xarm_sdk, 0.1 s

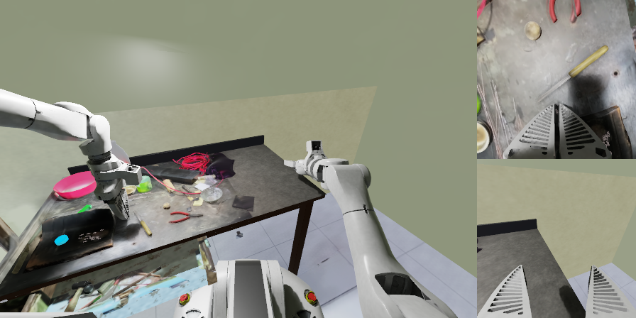R 515 -245 94, 91 -2 -42, -2 -100 1, 119. L 271 441 18, 2 2 -100, -100 -9 -2, 5. Base. Camera -239 23 527, 88 1 -48, 0 -100 -1
right.set_servo_cartesian([515.2, -244.6, 93.7, 178.4, -65.5, 0.6])
right.set_gripper_position(843)
left.set_servo_cartesian([270.6, 440.8, 18.0, -178.6, 0.8, -85.0])
left.set_gripper_position(35)
base.move(0.0, 0.0, 0.0)

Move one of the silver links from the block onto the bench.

right.set_servo_cartesian([515.2, -244.6, 93.7, 178.4, -65.4, 0.5])
left.set_servo_cartesian([270.6, 439.1, 18.0, -178.7, 0.7, -84.9])
left.set_gripper_position(0)
base.move(-0.1, 0.1, 0.0)
